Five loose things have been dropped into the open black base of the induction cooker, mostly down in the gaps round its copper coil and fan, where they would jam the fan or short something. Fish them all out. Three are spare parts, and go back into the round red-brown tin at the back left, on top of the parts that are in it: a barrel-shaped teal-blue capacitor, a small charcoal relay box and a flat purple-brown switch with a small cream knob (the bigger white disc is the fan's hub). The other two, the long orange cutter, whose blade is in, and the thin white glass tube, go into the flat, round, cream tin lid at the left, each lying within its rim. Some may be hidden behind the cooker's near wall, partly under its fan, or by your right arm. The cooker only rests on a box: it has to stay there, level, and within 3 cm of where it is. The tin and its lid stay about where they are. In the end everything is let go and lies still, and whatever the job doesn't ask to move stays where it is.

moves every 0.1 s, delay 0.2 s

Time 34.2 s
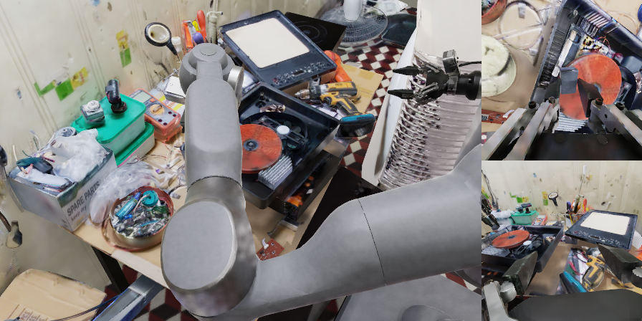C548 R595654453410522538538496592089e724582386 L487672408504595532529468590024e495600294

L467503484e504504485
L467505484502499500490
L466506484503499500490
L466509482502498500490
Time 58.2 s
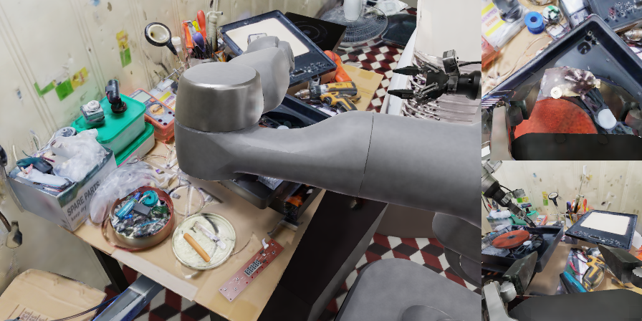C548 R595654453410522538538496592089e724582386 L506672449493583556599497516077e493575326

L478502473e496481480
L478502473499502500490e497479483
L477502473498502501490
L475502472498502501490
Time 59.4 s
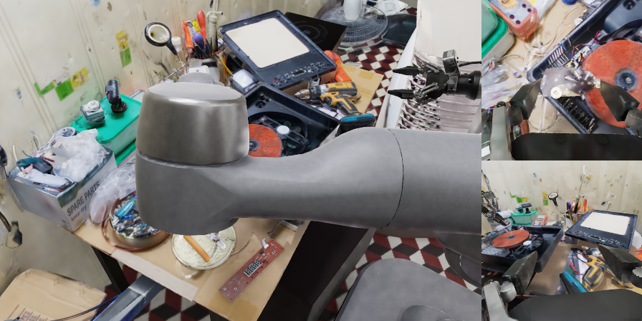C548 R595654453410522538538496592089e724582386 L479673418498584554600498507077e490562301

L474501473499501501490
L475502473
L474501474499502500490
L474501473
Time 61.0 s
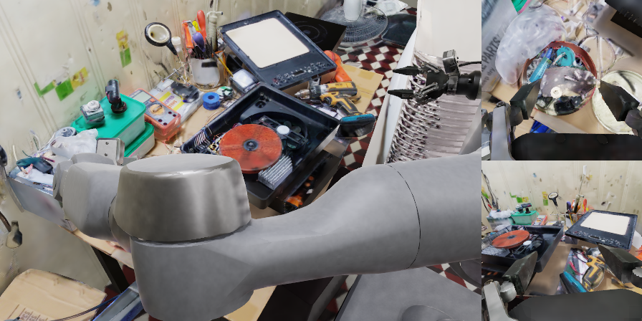C548 R595654453410522538538496592089e724582386 L444687380503586551600499495077e491568288

L493518493
L494519491
L496516495499501500490
L498514499
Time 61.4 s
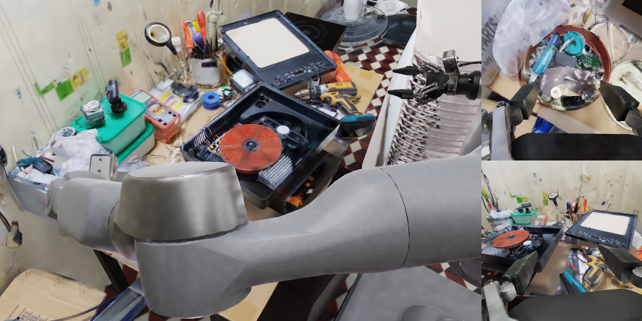C548 R595654453410522538538496592089e724582386 L441693377503586551600500495077e491573290

L500513500e500511502
L500510500e500510500
L500507500
L499507499
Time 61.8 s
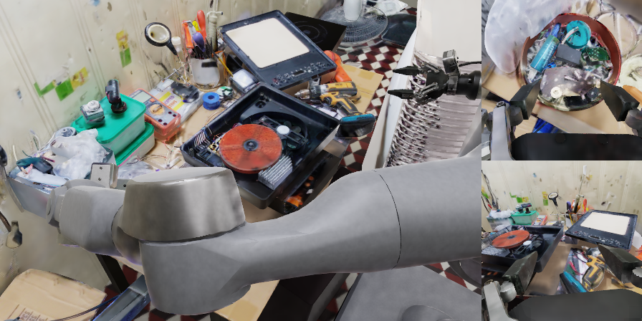C548 R595654453410522538538496592089e724582386 L440697377503586550600500494077e490576292

L501508501
L501509501
L501506501500500500514
L500503500500500500512
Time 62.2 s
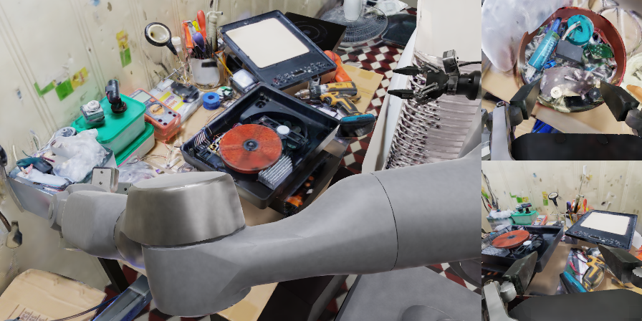C548 R595654453410522538538496592089e724582386 L440700377503587550600500494077e491578292

L500501501500500500510
hold
hold
hold
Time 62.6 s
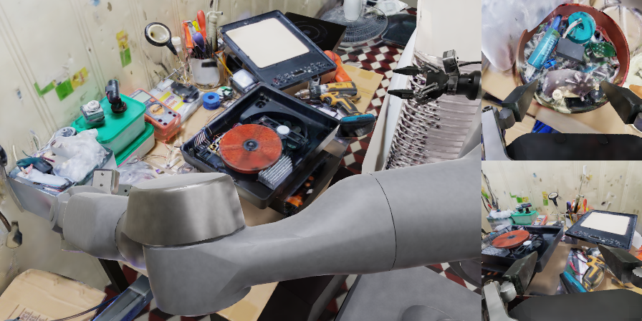C548 R595654453410522538538496592089e724582386 L440701377503587550600500494088e491578292

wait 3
L500491496
L499481492
L498468490
L500462490
L501452492
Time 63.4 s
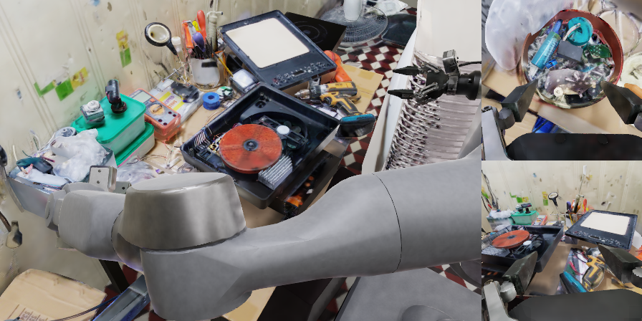C548 R595654453410522538538496592089e724582386 L439694375503587550600500495088e491574288

L501446492e508478471
L501453495e508485475
L501462499
L503481500
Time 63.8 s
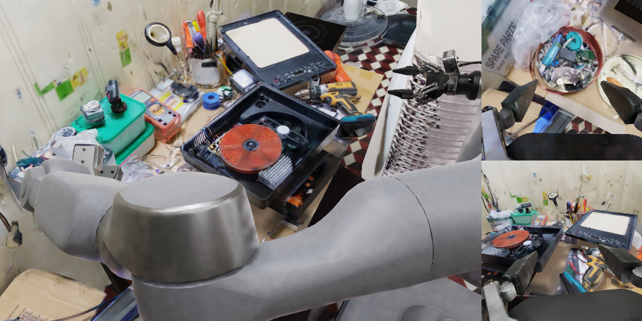C548 R595654453410522538538496592089e724582386 L439675371503587550600500495088e493566280

L501493500
hold
hold
hold
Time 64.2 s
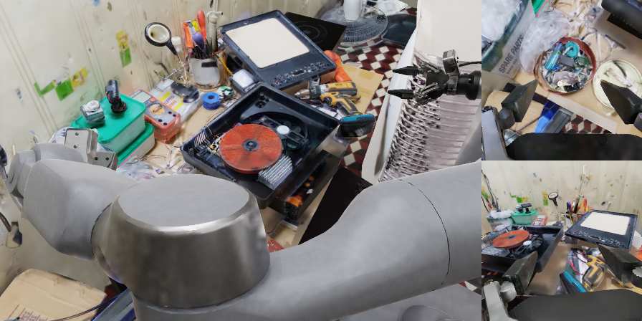C548 R595654453410522538538496592089e724582386 L440670371503587550600500494088e494564277

hold
hold
hold
hold
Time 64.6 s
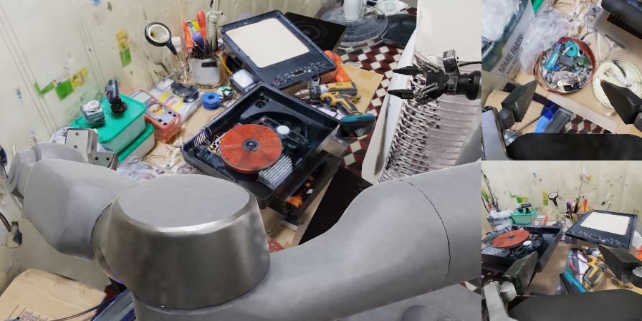C548 R595654453410522538538496592089e724582386 L440670371503587550600500494088e494564277

hold
hold
hold
hold
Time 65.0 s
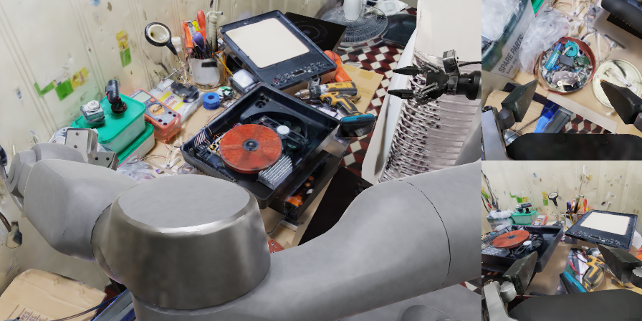C548 R595654453410522538538496592089e724582386 L440670371503587550600500494088e494564277

hold
hold
hold
hold
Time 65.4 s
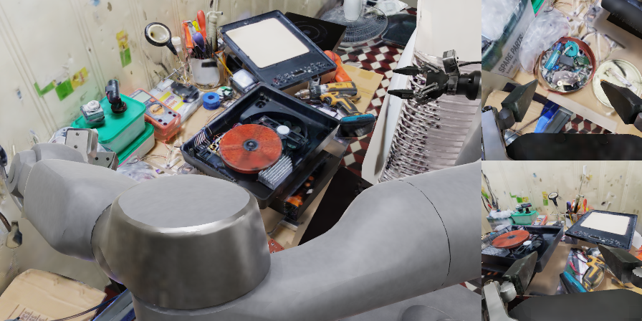C548 R595654453410522538538496592089e724582386 L440670371503587550600500494088e494564277

done
